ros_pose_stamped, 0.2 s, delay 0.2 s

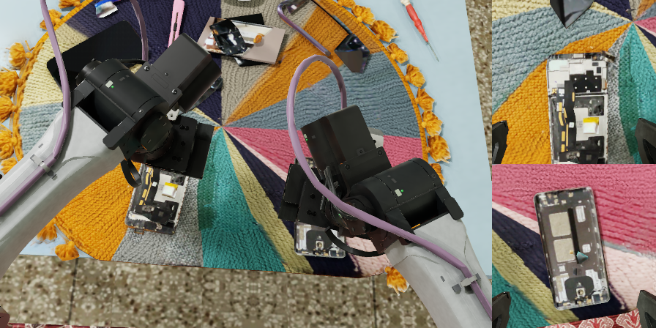R 269 -237 99, 34 -10 -93, -26 -97 1, 89. L 357 -14 85, 28 -12 -95, -27 -96 5, 89. Camera -1 -1 861, 39 -15 -91, -6 -99 14
right_pose: {position: {x: 0.2695, y: -0.2367, z: 0.0995}, orientation: {x: 0.975, y: -0.126, z: 0.180, w: 0.028}}
right_gripper: {position: 0.0893}
left_pose: {position: {x: 0.3566, y: -0.0139, z: 0.0852}, orientation: {x: 0.980, y: -0.129, z: 0.147, w: 0.044}}
left_gripper: {position: 0.0891}

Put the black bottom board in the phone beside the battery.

right_gripper: {position: 0.0895}
left_pose: {position: {x: 0.3579, y: -0.0152, z: 0.0948}, orientation: {x: 0.978, y: -0.128, z: 0.157, w: 0.052}}
left_gripper: {position: 0.0894}
